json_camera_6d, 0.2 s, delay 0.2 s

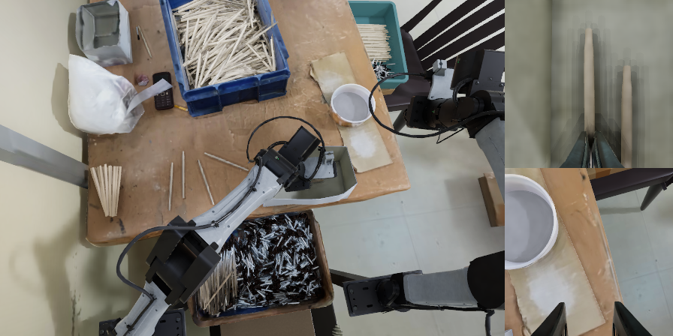R 390 -129 659, 5 -17 98, 99 11 -3, 31. L 145 14 767, 45 9 89, 12 98 -16, 6. Camera 760, 0 -29 -96
{"right": {"position": [0.390, -0.129, 0.659], "rotation": [0.101, -0.979, -0.175, 0.994, 0.108, -0.030], "gripper": 0.031}, "left": {"position": [0.145, 0.014, 0.767], "rotation": [0.885, -0.174, -0.431, 0.116, 0.981, -0.156], "gripper": 0.006}}

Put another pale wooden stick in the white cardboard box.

{"right": {"position": [0.389, -0.129, 0.659], "rotation": [0.101, -0.979, -0.174, 0.994, 0.108, -0.029], "gripper": 0.032}, "left": {"position": [0.151, 0.012, 0.756], "rotation": [0.874, -0.156, -0.461, 0.098, 0.984, -0.147], "gripper": 0.000}}
